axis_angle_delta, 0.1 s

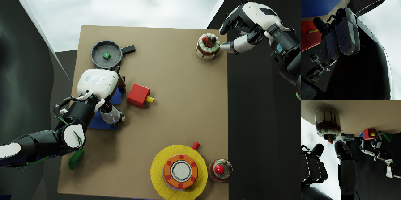R 616 -189 84, -4 94 -34, -100 -5 -1, 25, tips 43 99 66, 46 48 71, 22 75 5, 35 74 -9, 46 75 -28. L 444 79 9, -3 -82 -57, 100 -4 0, 55, tips 37 -114 75, 39 -34 77, 22 -73 14, 36 -74 -2, 50 -73 -16. Camera 174 10 870, 31 -1 -95, 5 -100 3

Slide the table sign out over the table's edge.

right position: 0.0 0.0 0.0; gripper: 3.2; thumb: 0.0 -0.1 0.0; index: 0.0 0.0 0.0
left position: 0.0 -0.1 -0.6; rotation: 0.19 -0.62 0.76 0.4; gripper: 6.0; thumb: 0.0 0.0 0.0; index: 0.0 0.0 0.0
